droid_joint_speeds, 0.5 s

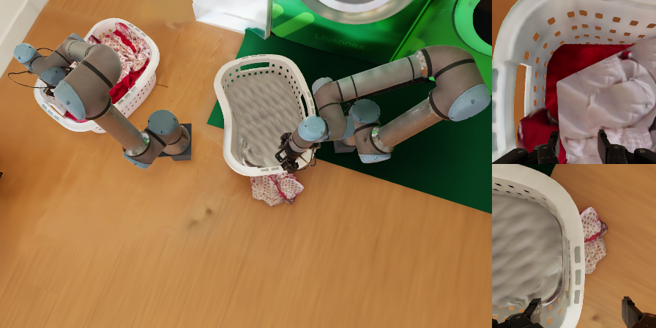R joints 189 -112 129 -121 -90 3, -187 -68 393, -3 25 -97, -99 -12 0, 87. L joints 140 -78 111 -122 -90 183, 227 903 290, 0 -1 -100, 74 -67 0, 45. Camera -596 58 1703, 29 2 -96, -4 -100 -3

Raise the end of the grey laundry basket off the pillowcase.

[0.00, 0.00, 0.00, 0.00, 0.00, 0.00, 0.00, 0.29, -0.42, -0.05, 0.55, -0.39, 0.16, 0.03]
